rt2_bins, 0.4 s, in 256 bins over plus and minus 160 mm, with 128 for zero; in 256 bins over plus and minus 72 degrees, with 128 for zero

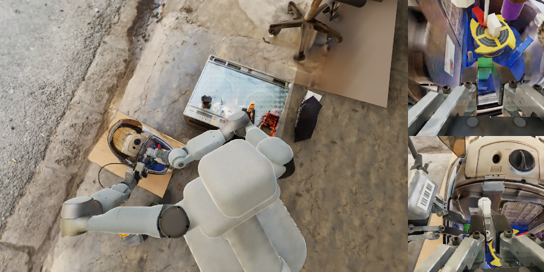R 390 264 248, 49 51 -70, 72 -70 -1, 8. L 367 294 154, 40 -54 -74, -79 -62 3, 16. Camera 23 89 1531, 23 -13 -96, -49 -87 0

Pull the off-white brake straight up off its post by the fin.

0 129 128 137 128 127 128 255 128 128 128 128 128 128 241
